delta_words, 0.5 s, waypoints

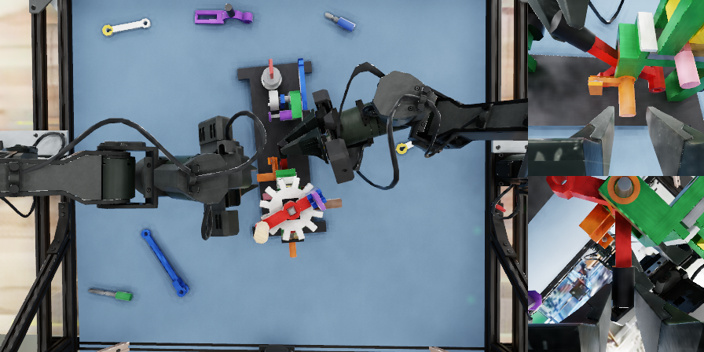R 23 571 40, -94 19 -28, 6 -73 -68, 16. L -42 593 -16, 66 75 -3, 8 -11 -99, 25. Camera 697, -3 100 -2, 100 3 0

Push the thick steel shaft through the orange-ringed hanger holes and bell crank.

R tipaway 0 close 16 L left 13 up 37 tipaway 0 open 1
